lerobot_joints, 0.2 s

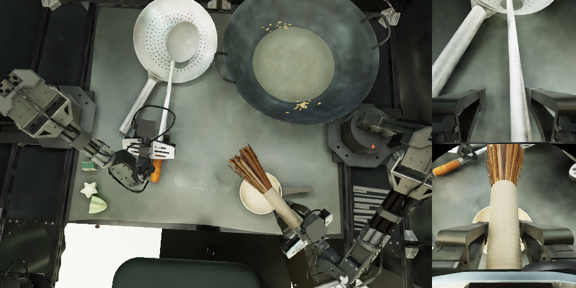R joints 71 23 14 -52 95 137, -247 -207 119, 67 60 -44, 67 -74 0, 33. L joints -36 23 32 47 75 -147, -26 165 22, 79 -9 -61, -10 -99 1, 47. Camera -284 -27 1012, 22 1 -98, 6 -100 1
{"right_j1.pos": 71.5, "right_j2.pos": 23.2, "right_j3.pos": 14.2, "right_j4.pos": -51.8, "right_j5.pos": 95.4, "right_j6.pos": 136.9, "right_grip.pos": 61, "left_j1.pos": -35.9, "left_j2.pos": 22.7, "left_j3.pos": 31.7, "left_j4.pos": 47.3, "left_j5.pos": 75.2, "left_j6.pos": -146.6, "left_grip.pos": 86}

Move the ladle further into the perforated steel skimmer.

{"right_j1.pos": 71.5, "right_j2.pos": 23.2, "right_j3.pos": 14.2, "right_j4.pos": -51.8, "right_j5.pos": 95.4, "right_j6.pos": 136.9, "right_grip.pos": 0, "left_j1.pos": -35.4, "left_j2.pos": 24.0, "left_j3.pos": 32.7, "left_j4.pos": 47.3, "left_j5.pos": 74.5, "left_j6.pos": -147.5, "left_grip.pos": 84}
